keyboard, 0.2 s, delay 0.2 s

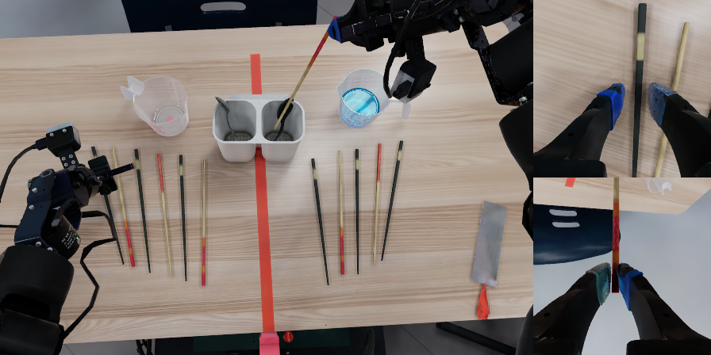R 93 464 333, -64 72 28, -72 -42 -56, 5. L -306 738 216, -14 91 38, 94 -1 35, 20. Camera 754, 1 96 28, 100 -1 0

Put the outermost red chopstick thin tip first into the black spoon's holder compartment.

R> a2 f21 s2 x5 L> f2 x1
